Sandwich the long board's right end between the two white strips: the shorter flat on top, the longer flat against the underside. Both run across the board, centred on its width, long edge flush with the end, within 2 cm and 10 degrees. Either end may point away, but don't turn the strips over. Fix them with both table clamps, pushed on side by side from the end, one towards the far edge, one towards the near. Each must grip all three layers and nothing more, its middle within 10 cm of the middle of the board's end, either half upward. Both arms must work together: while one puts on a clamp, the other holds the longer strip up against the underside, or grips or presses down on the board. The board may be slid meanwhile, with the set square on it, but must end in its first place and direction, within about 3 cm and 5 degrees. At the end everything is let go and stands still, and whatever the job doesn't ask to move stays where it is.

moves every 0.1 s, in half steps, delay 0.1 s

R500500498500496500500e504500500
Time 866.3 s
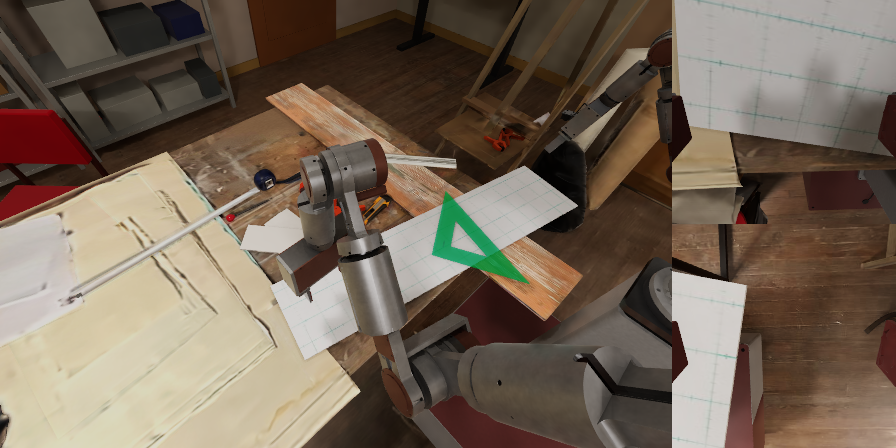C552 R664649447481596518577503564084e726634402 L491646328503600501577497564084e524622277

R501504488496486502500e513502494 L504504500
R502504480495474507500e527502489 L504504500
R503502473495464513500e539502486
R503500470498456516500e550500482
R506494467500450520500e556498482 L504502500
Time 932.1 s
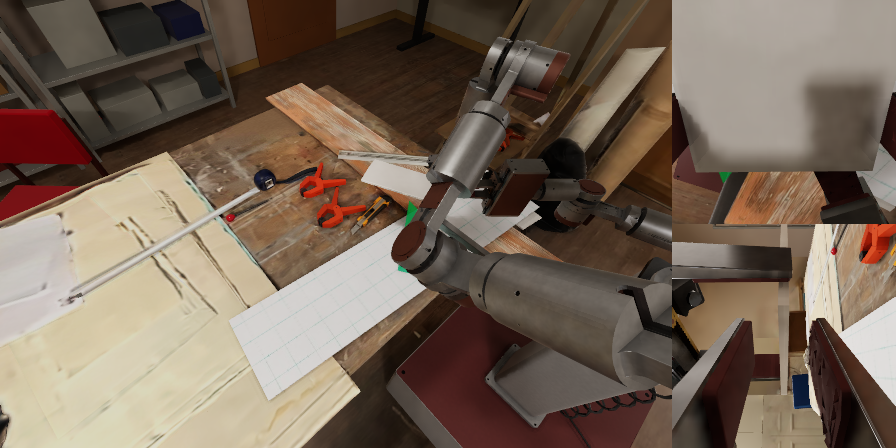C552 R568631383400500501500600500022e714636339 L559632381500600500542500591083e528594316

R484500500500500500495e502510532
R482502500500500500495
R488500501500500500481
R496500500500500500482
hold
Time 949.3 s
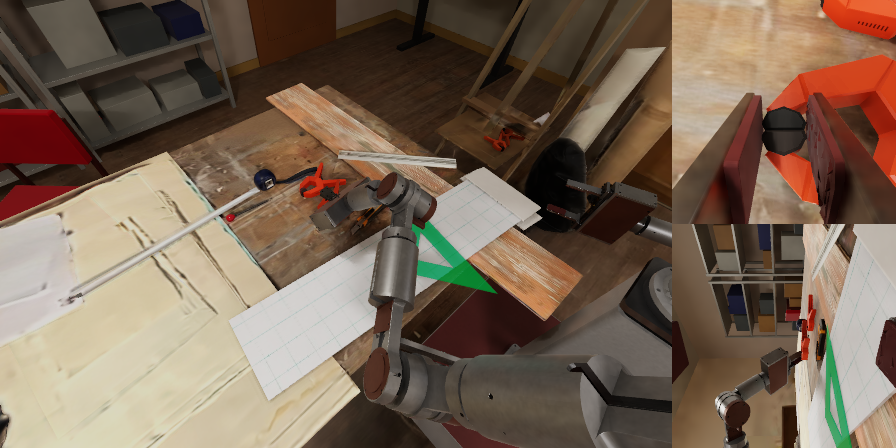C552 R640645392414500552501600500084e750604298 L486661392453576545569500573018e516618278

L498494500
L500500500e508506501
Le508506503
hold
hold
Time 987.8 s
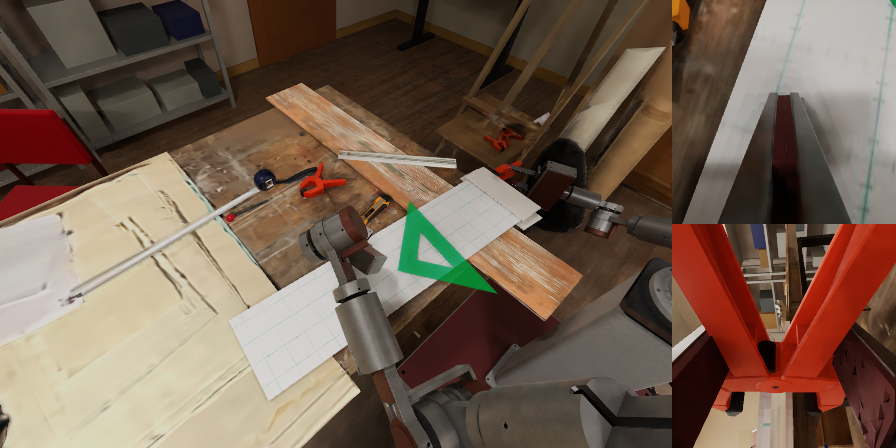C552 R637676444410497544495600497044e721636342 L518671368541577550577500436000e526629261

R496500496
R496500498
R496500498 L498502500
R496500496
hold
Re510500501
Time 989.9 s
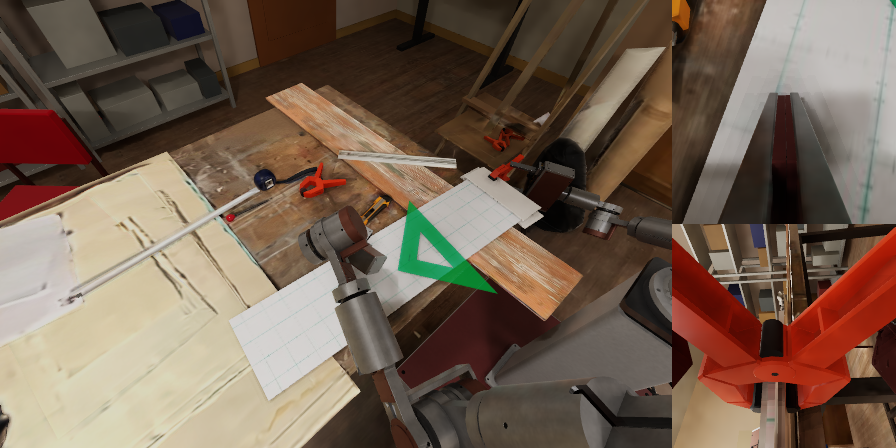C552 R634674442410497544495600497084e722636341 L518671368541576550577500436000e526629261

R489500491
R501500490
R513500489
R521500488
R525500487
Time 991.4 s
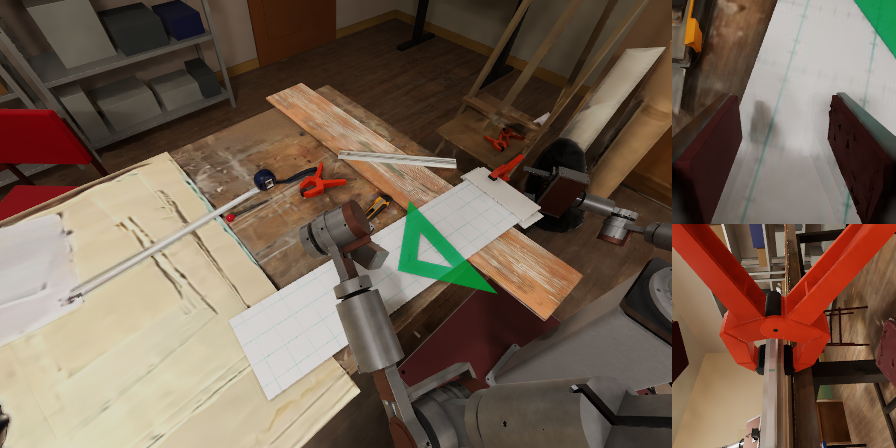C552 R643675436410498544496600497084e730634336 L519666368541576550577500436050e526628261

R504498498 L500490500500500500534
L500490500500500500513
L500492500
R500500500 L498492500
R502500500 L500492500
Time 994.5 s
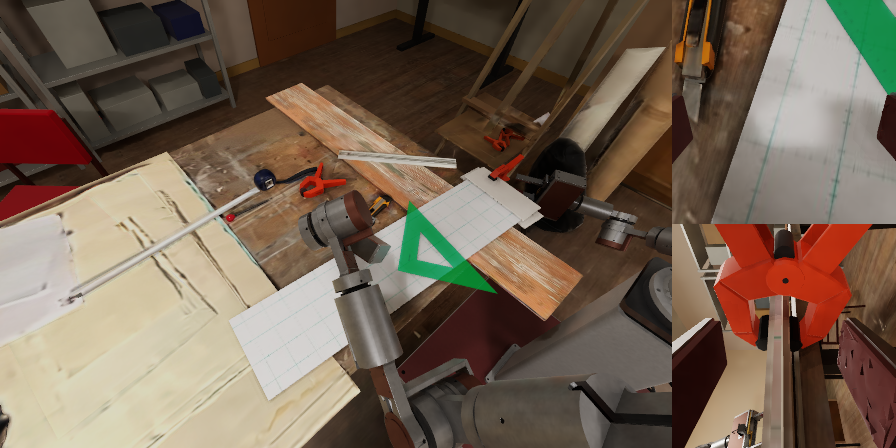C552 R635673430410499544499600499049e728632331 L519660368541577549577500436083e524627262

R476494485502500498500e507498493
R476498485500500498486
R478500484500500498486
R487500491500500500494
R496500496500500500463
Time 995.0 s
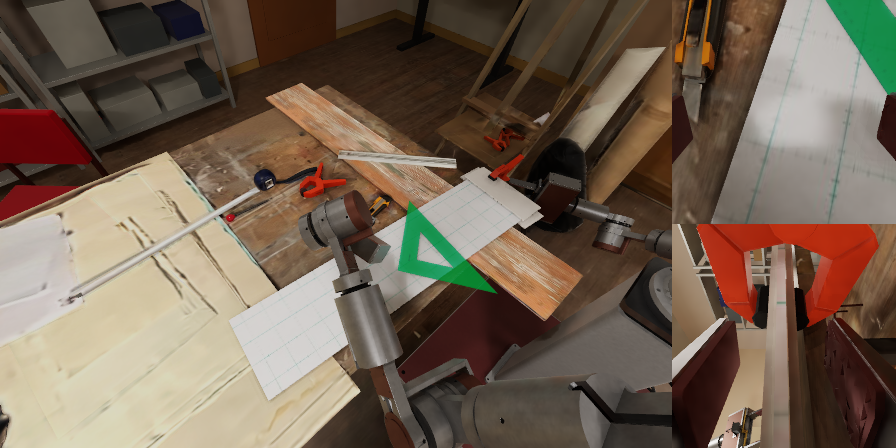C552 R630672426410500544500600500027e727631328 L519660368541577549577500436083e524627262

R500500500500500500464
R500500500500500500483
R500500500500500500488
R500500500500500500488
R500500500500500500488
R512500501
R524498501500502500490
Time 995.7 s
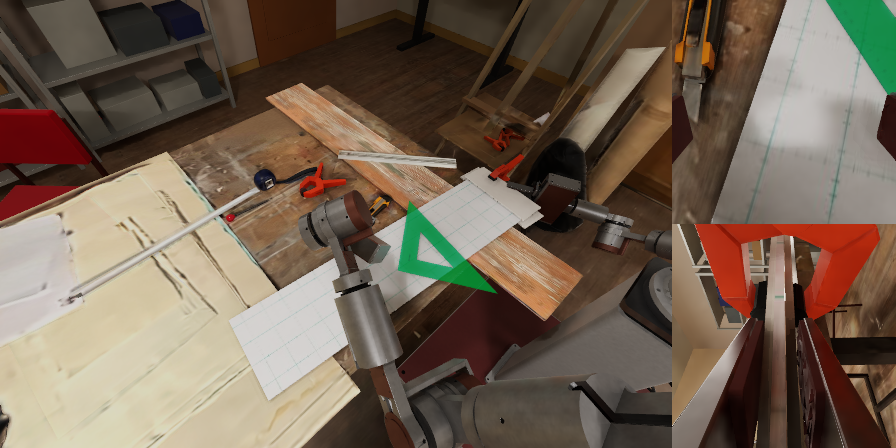C552 R630672426410501544501600500013e727631328 L519660368541577549577500436083e524627262

R528498503
R528500503500504500490
R530500503
R520500502e524498499
R518500502498504500490e524498499
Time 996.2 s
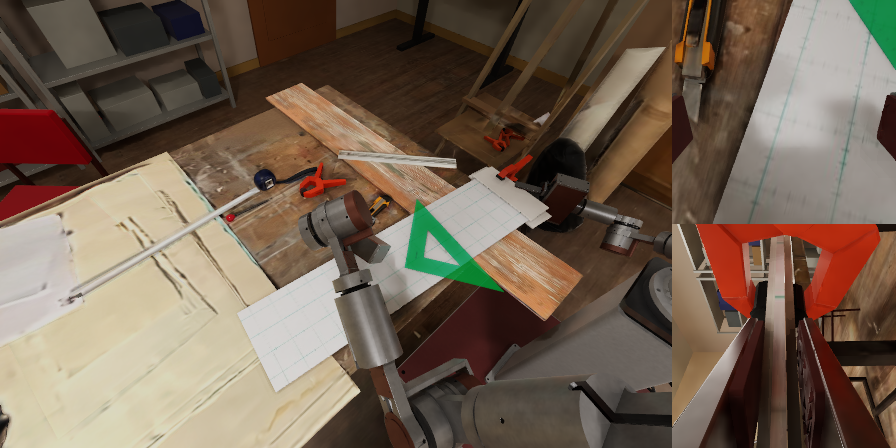C552 R637672427411501546501600501013e731630326 L519660368541577549577500436083e524627262

R524500501
R528500501500504500490
R528500503
R530500503500504500490
R520500502
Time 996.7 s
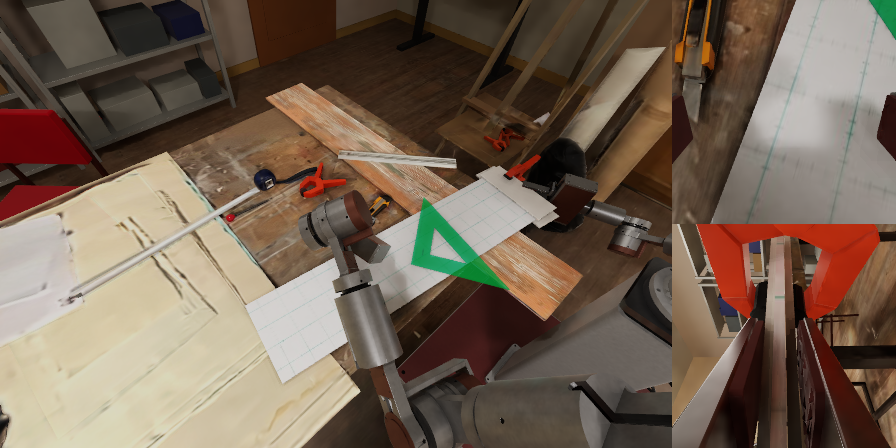C552 R644672427413501549501600501013e735629325 L519660368541577549577500436083e524627262

R518500502
R524498501500502500490
R530500503
R530500503498504500490
R528500503
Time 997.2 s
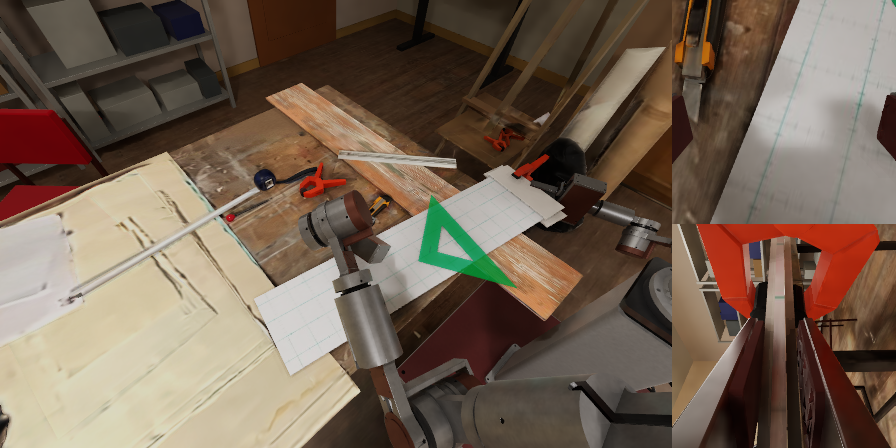C552 R650672427414501551501600501013e738627324 L519660368541577549577500436083e524627262

R518500500e518496500
R518500502500502500490
R527498503
R528500501500504502490
R530500503
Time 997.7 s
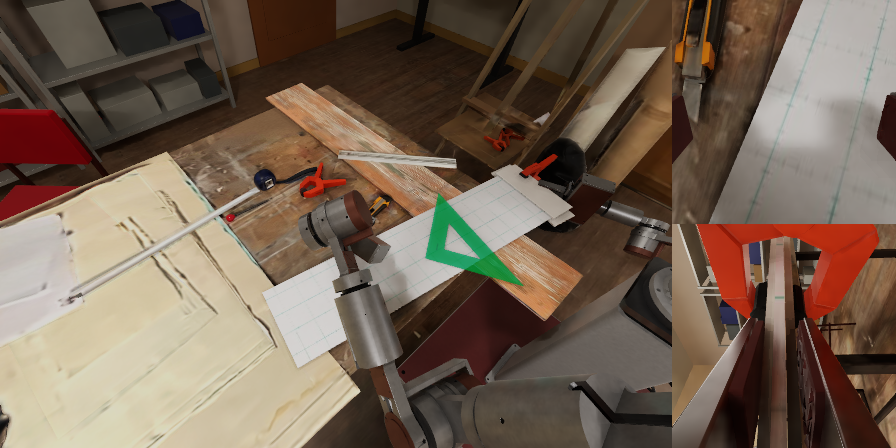C552 R656672428415501553501600501013e741626323 L519660368541577549577500436083e524627262

R530498503500504500490
R518500502
R506500501
hold
R500500500498500500523
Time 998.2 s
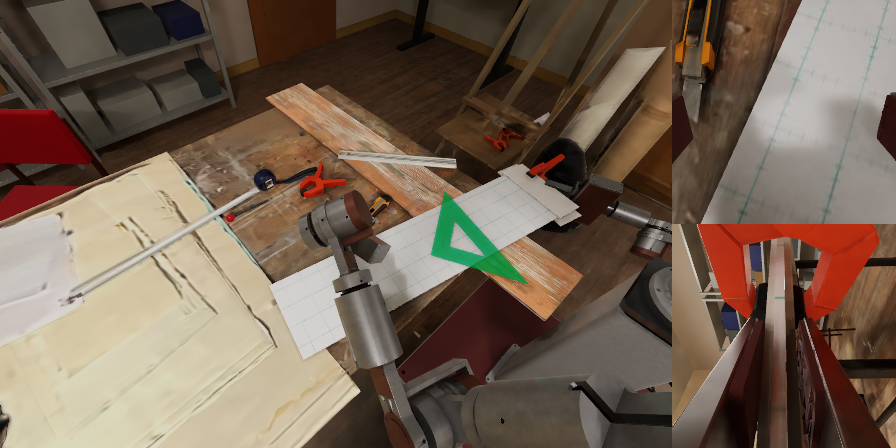C552 R660672428416501554501600500018e742625322 L519660368541577549577500436083e524627262

R500500500498500500523
R500500500500500500513
hold
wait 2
R511500505
R521500512
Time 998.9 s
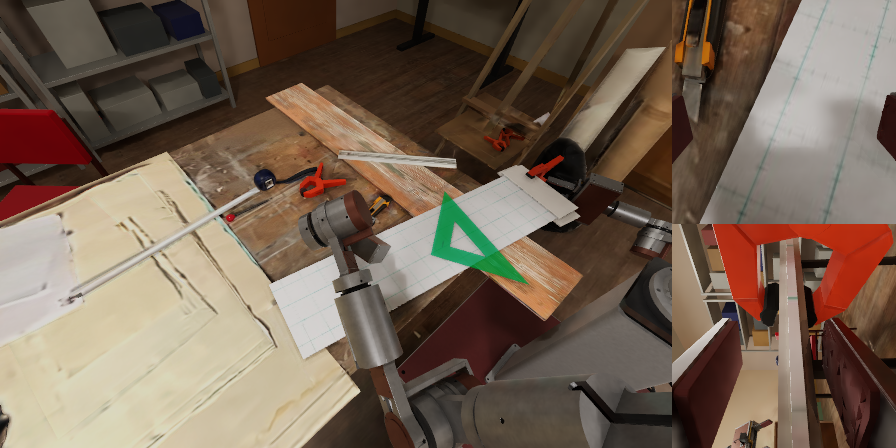C552 R661671429416501554501600500035e743625322 L519660368541577549577500436083e524627262

R526500513
R526500513
R523500511
R517490510500500500540
R513478507500500500540
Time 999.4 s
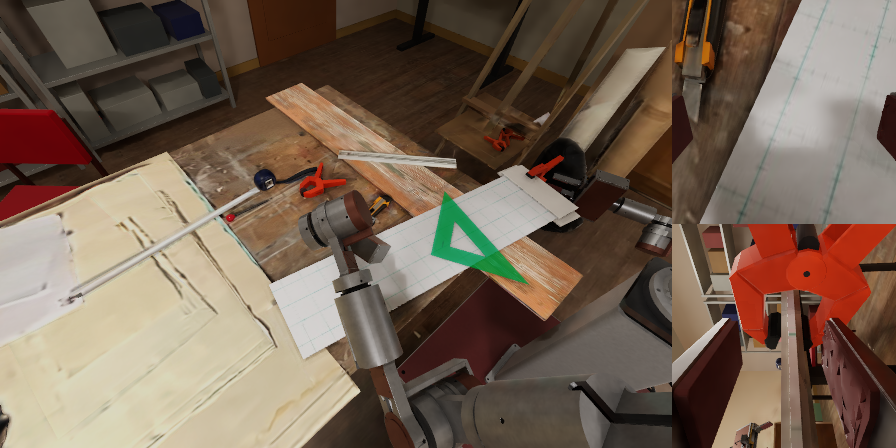C552 R667671432416501555501600500053e747625324 L519660368541577549577500436083e524627262

R513474505500500500531
R513476505500500500510
R508484503
R502482502
R500476500
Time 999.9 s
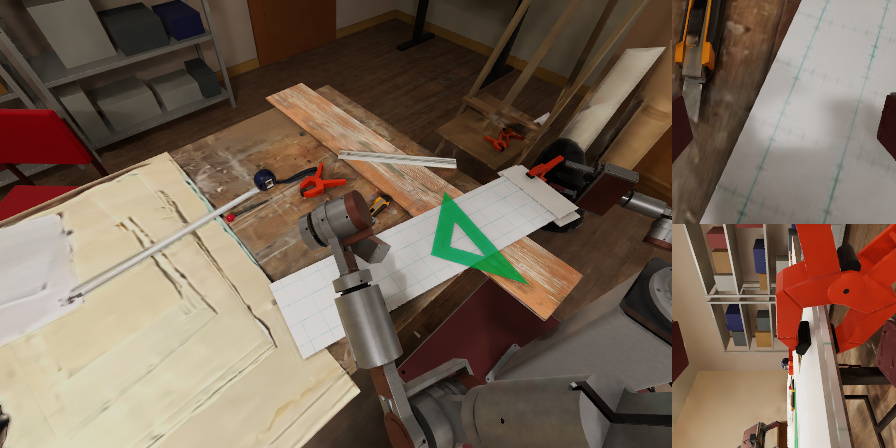C552 R669664433416500554500600500084e750624323 L519660368541577549577500436083e524627262

R500472500
R500472500
R500474498
R500474498
R500474500
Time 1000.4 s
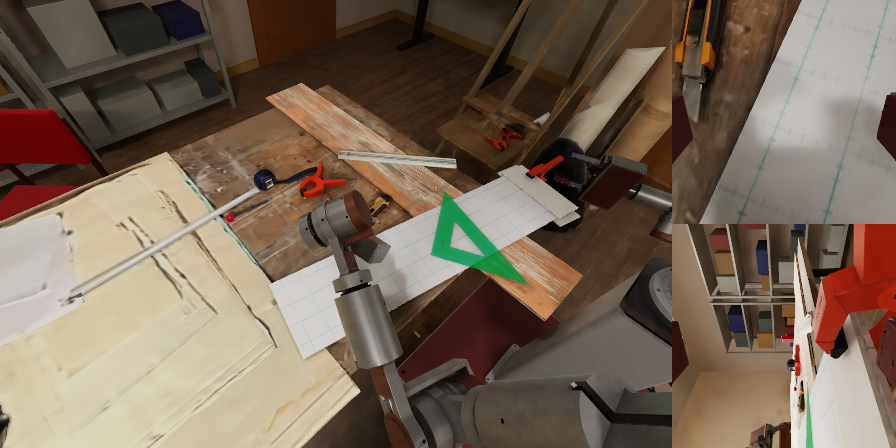C552 R669657433416500555500600500084e752621321 L519660368541577549577500436083e524627262

R500474500
R500472500
R500474500
R500474500
R500474498
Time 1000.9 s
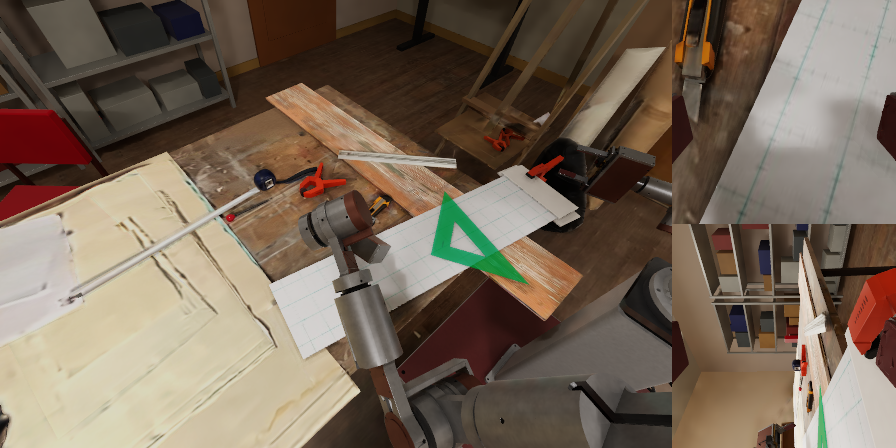C552 R669650433416500555500600500084e755619319 L519660368541577549577500436083e524627262

R502474498
R500472500
R500474500
R500486498
hold
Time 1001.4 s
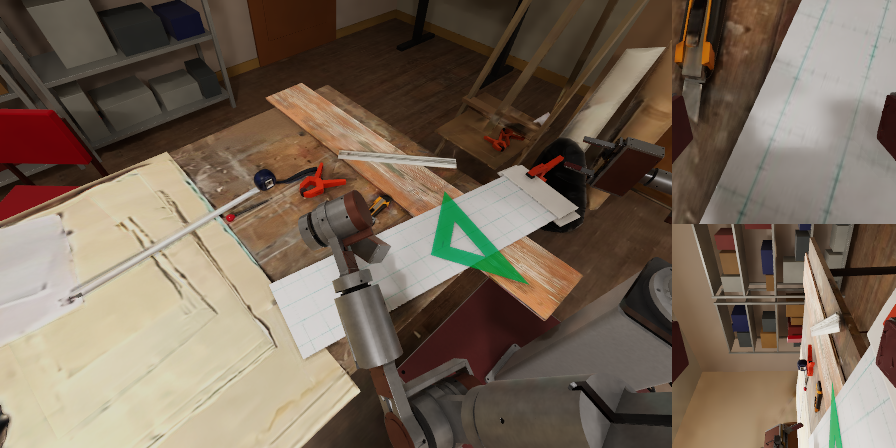C552 R669643433416500555500600500084e757618319 L519660368541577549577500436083e524627263

hold
hold
L498500504498498500500e500500502
L493504509494492501500e497496508
L488506517490486501500e496494515
L481508524486480504500e493490523
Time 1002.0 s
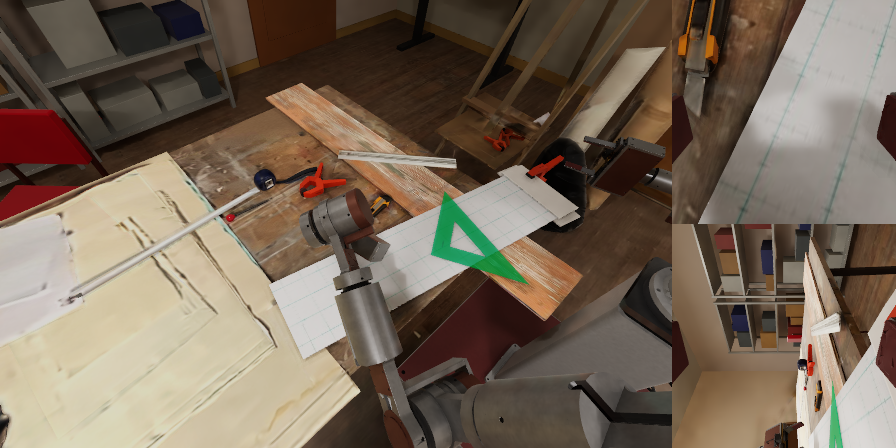C552 R669644433416500555500600500084e758618318 L517661369538579548581497441083e523626265

L475508531484474504500e491488529
L472508535482470504500e490484535
L468504540483466506500e490482539
L465498544485464510500e490480539
L463494544489464509500e490480539
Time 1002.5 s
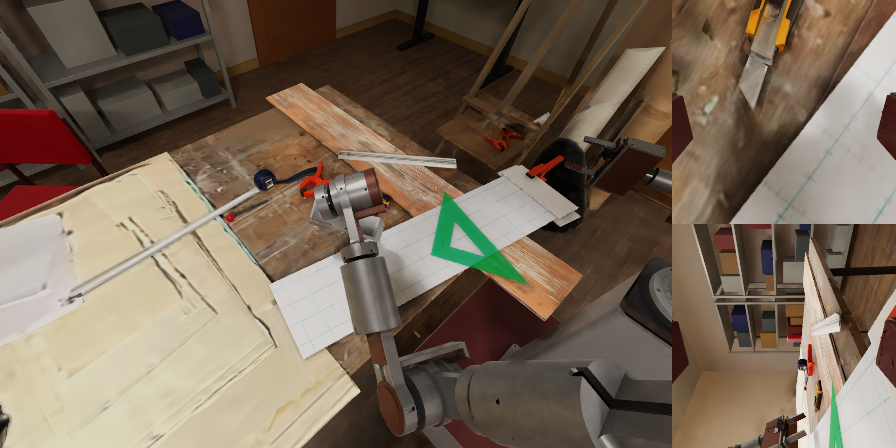C552 R669644433416500555500600500084e758618318 L509662379520588544595494469083e521622273

L462488542491466511500e490478537
L464486540493468511500e490478535
L468484538497470510500e493480531
L473484531499476508500e495484527
L480486522499482506500e496488521
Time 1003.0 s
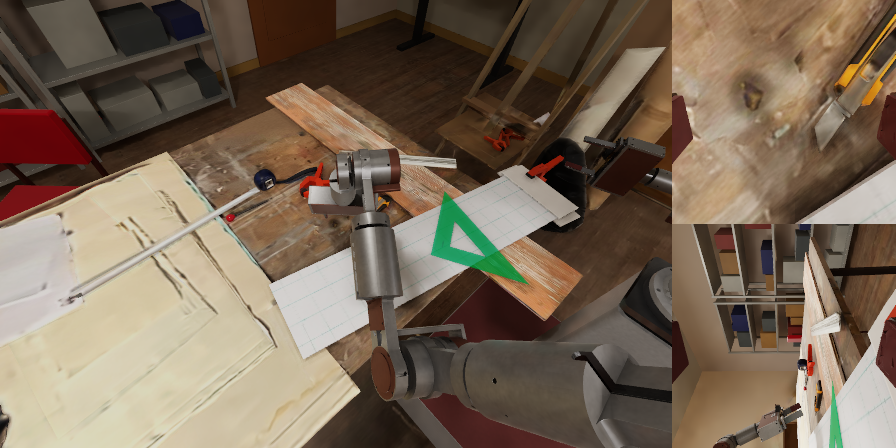C552 R669644433416500555500600500084e758618318 L500659388500591542600501498083e519618281

L489490513500490504500e497492512
L497496506e498498504
hold
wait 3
L496500502500496500500e500498504
L489502509500490500500e501496508
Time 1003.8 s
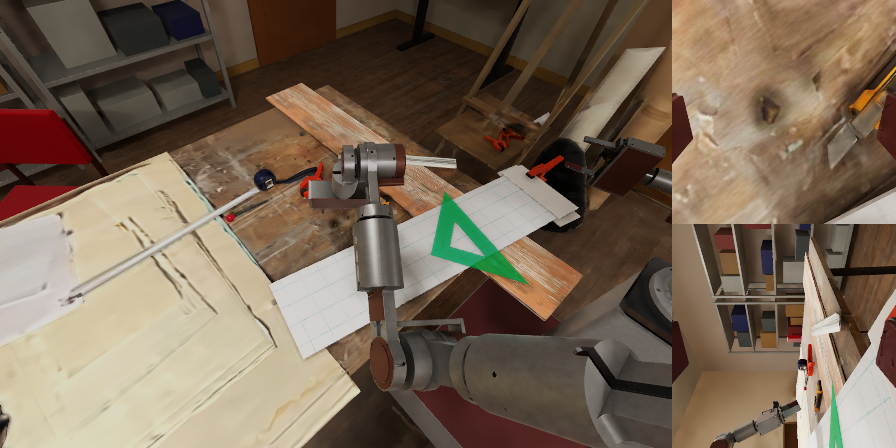C552 R669644433416500555500600500084e758618318 L498658391496591542600503505083e519616284

L482506518500480502500e504494514
L473506527502472504500e504492520
L468506534505466506500e507490523
L462504538507462505500e507488527
L460500543509460507500e507486529
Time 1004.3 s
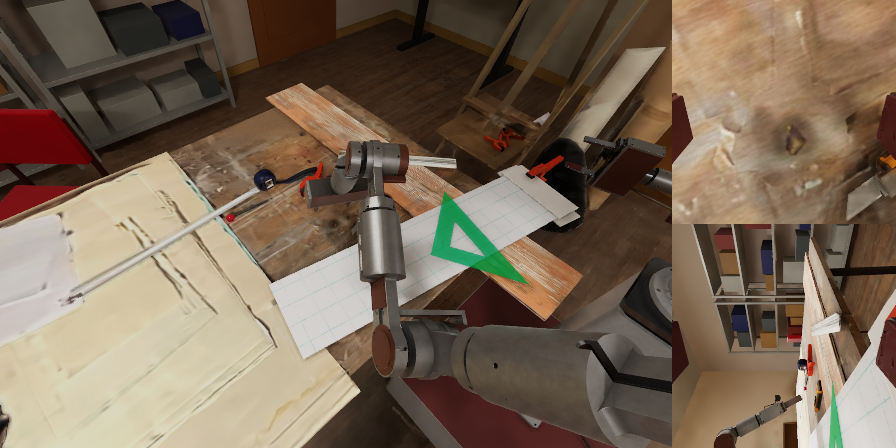C552 R669644433416500555500600500084e758618318 L490660399479588542593505536083e520614289

L459496545513460507500e508486531
L463492544515464508500e509486529
L467488544515466508500e509484529
L470486542515470506500e507484529
L476484539515474506500e507486525
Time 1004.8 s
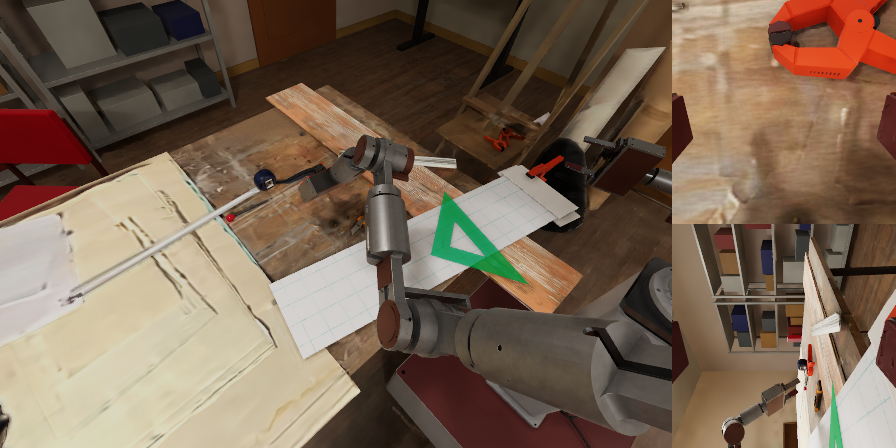C552 R669644433416500555500600500084e758618318 L481658409462581544578503563083e522611295

L481486532513480507500e506488521
L487488524511488505500e506492513
L491492513506492503500e503496508
L499498506e502498504
hold
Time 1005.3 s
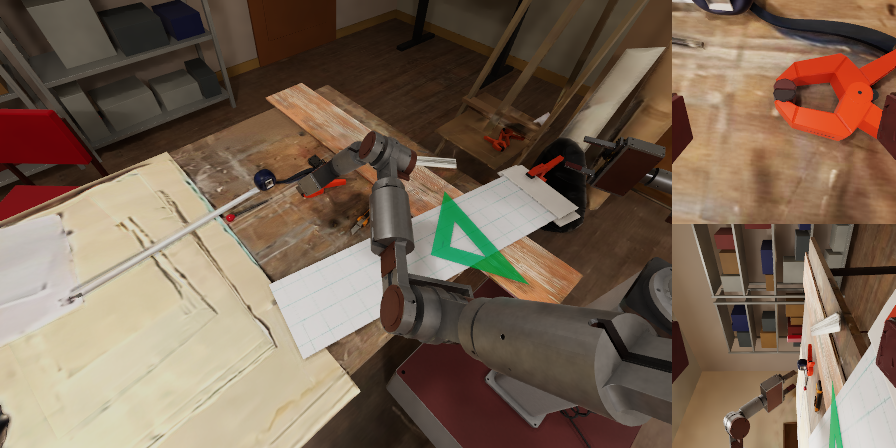C552 R669644433416500555500600500084e758618318 L478655414454576545570500572083e523609299

hold
hold
hold
L493508507500502500460
L485516512500504500460
L485518514500504500474
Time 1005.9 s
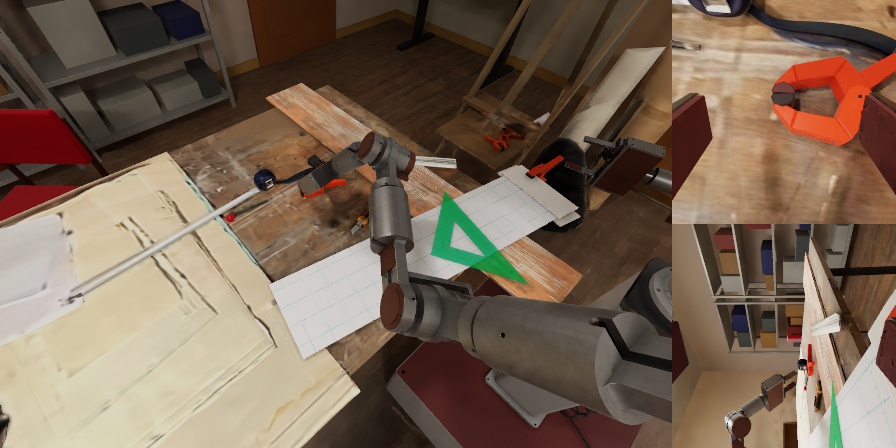C552 R669644433416500555500600500084e758618318 L477657416454576546571500570046e523607300

L486518516500504500491
L486518516500504500496
L486518516
L486516516
L489512511500502500500e487482508
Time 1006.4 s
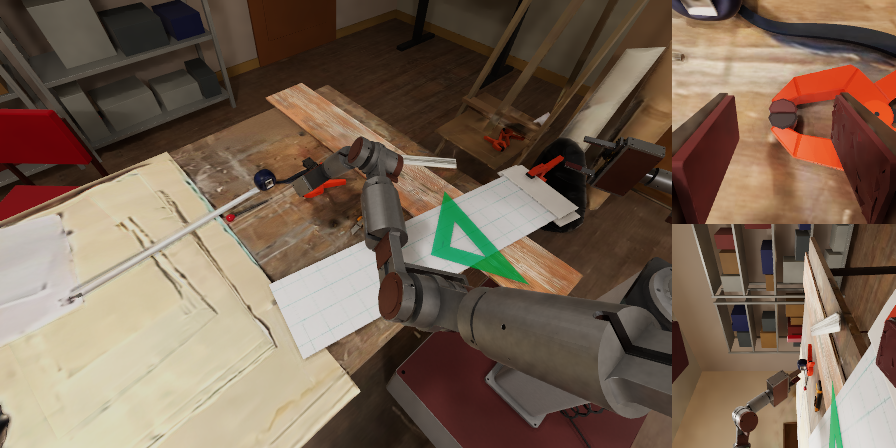C552 R669644433416500555500600500084e758618318 L473662419455576547572500569041e522604303

L491516509e487484506
L489522509
L493524509
L495520509
L494514505
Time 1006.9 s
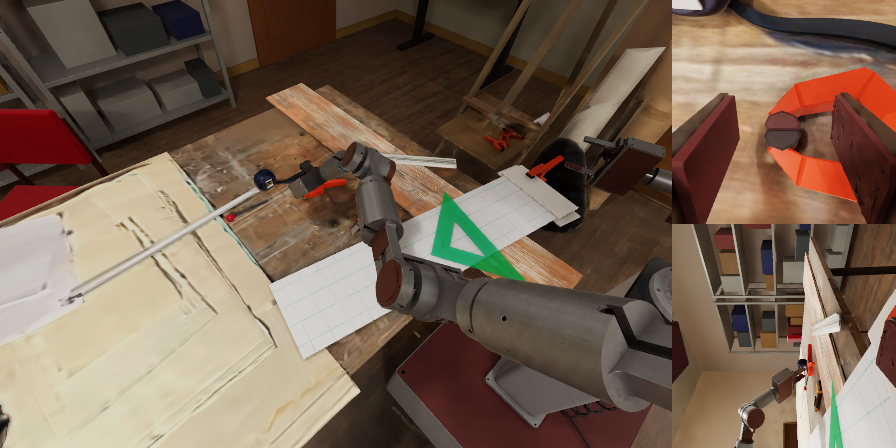C552 R669644433416500555500600500084e758618318 L471668421456576547573501568040e522601305

L498514502
L500516502
L500512500
L500508500
L500510500e490494499
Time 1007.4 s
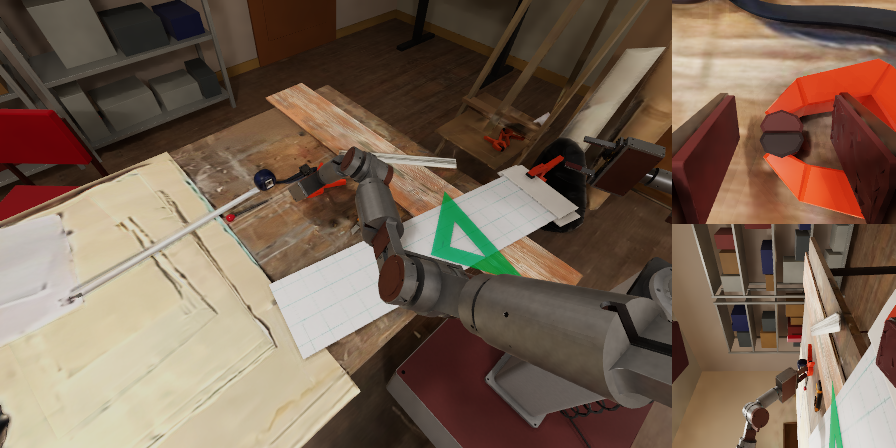C552 R669644433416500555500600500084e758618318 L470670422456576547573500568040e522601307

L502506500500500500460e490494499
L500500500500502500460
L500500500500500500478
L500500500500500500482
L500500500500500500482
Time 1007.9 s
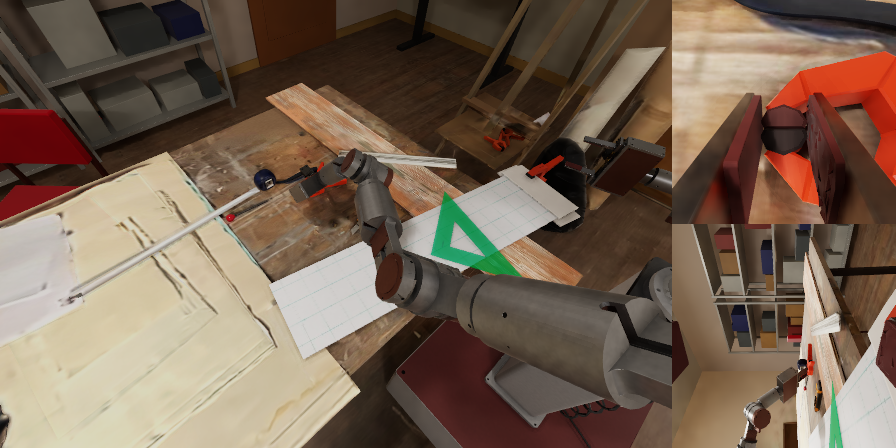C552 R669644433416500555500600500084e758618318 L471671422456576547573500568019e521600306

L500500500500500500482
L504496498
L504490498
L508492497500502500490
L510496499500504500490
L508498499
L508498499500504500490
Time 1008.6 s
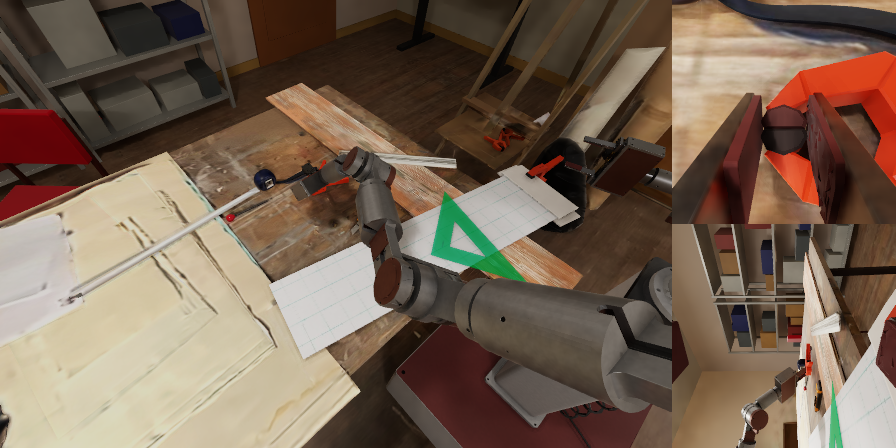C552 R669644433416500555500600500084e758618318 L473669422457576549575500566019e520601305

L508500499
L506500499500504500490
L506498501
L504498500
L506498499e490496497
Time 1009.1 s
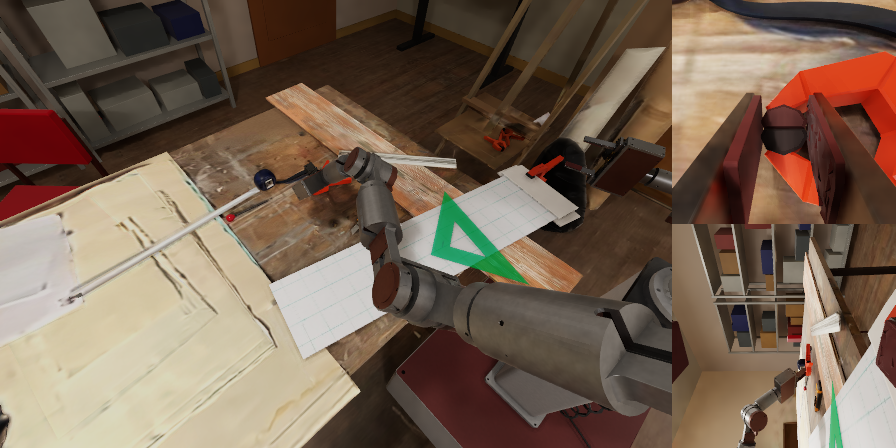C552 R669644433416500555500600500084e758618318 L475668422458576550576500565019e520602304

L506498499500502500490e487494495
L504502498
L502498500500504500490
L504498500
L504500500
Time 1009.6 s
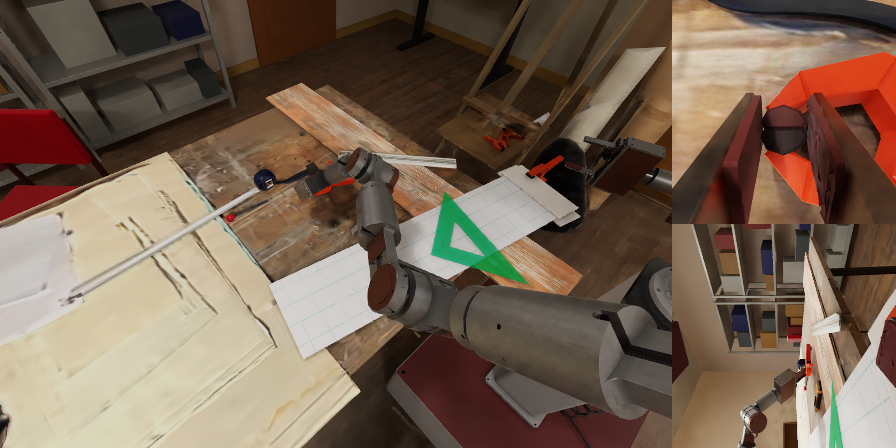C552 R669644433416500555500600500084e758618318 L476668422459576550578500563019e518602303

L504500502
L504498502500502500490
L506498499
L506498499500502500490
hold
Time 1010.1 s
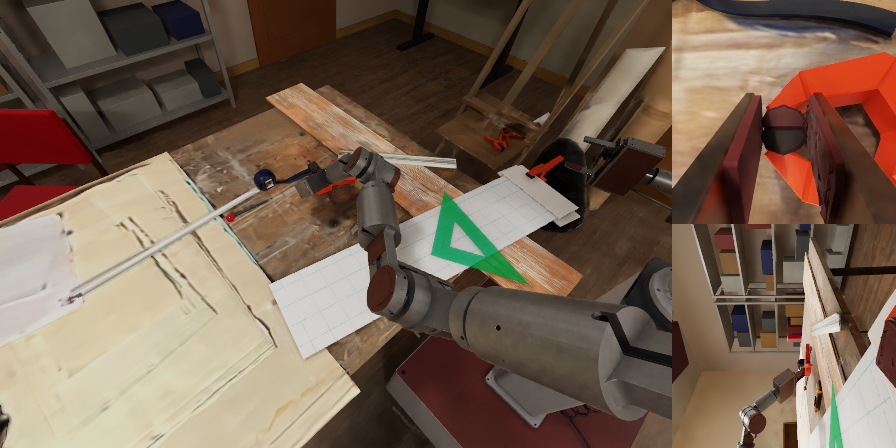C552 R669644433416500555500600500084e758618318 L477668422460576551579500562019e518602302

hold
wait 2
L511498505500506500490
L521496512500510500490
L526494513500512500490
L528494513500512500490
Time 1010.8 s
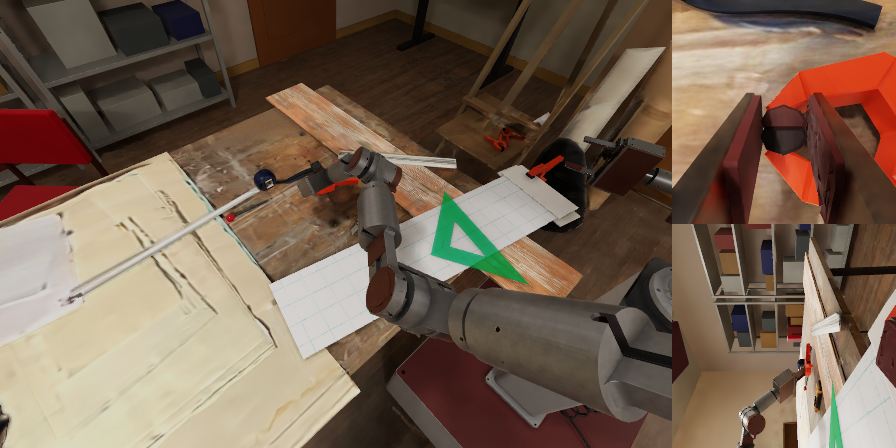C552 R669644433416500555500600500084e758618318 L481667424463576553582500557019e518602302

L525494511500510500490
L525494511500510500490
L519496510500508500490
L519496510500510500490
L523496511500512500490
